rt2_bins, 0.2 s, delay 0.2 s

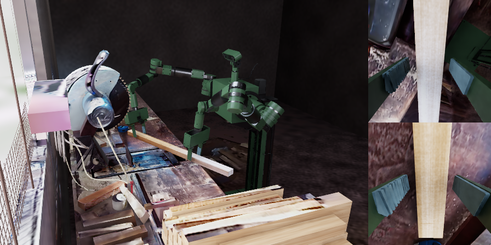R 623 -186 32, -9 18 -98, 89 46 0, 70. L 417 220 33, 7 -13 -99, -88 -47 0, 70. Base. Head 0 28. Camera 988 1671 787, -31 -89 -34, -94 33 0

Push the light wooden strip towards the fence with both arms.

0 128 128 128 128 128 128 60 128 128 128 128 128 128 58 128 128 128 128 128
